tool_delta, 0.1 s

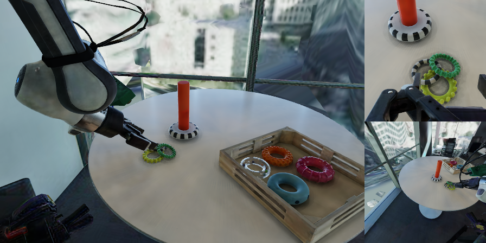R -102 383 601, 62 66 43, 54 4 -84, 79. Camera 458, 0 48 88, 100 0 0

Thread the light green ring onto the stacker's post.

R485491514505502491501
